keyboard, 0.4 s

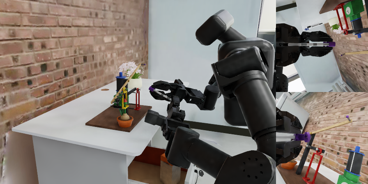R 74 276 1050, -92 -24 -30, -31 93 21, 18. L 158 318 984, 6 -21 98, 30 -93 -22, 7. Camera 423, 0 27 96, 100 0 0

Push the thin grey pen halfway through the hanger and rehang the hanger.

R> x18 L> a12 r6 w7 x7
